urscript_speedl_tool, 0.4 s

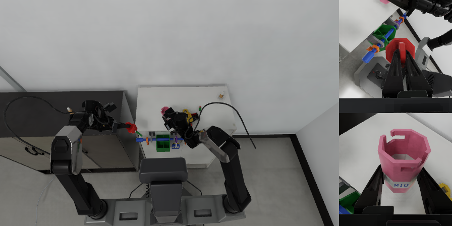R -6 875 516, -48 39 78, 79 -19 58, 48. L -197 797 408, 85 49 18, 49 -62 -62, 6. Camera 958, 1 86 52, 100 -1 0

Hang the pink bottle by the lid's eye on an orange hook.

speedl(in_tool([0.001, -0.013, -0.038, 0.21, -0.28, -0.56]), a=5) # right
rq_move(247) # right
speedl(in_tool([-0.010, 0.041, 0.007, -0.03, 0.10, 0.72]), a=5) # left
rq_move(255) # left
